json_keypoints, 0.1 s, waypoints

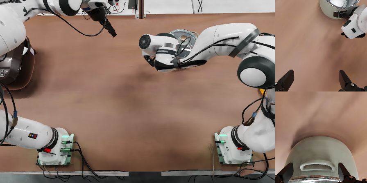R 521 -159 126, 32 -43 -84, 79 62 -2, 90. L 504 170 384, 4 -29 -95, -81 -56 14, 90. Camera -96 20 1060, 36 2 -93, 0 -100 -2
{"right": {"points": [482.4, -106.8, 226.7, 477.7, -192.5, 126.6, 564.0, -125.0, 124.6]}, "left": {"points": [499.1, 204.9, 498.8, 459.6, 138.8, 391.7, 548.9, 200.6, 376.7]}}

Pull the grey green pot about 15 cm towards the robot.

{"right": {"points": [487.7, -105.3, 218.9, 482.8, -190.4, 118.2, 570.5, -124.7, 118.0]}, "left": {"points": [497.9, 203.3, 498.6, 458.8, 137.9, 390.9, 547.9, 200.1, 376.6]}}
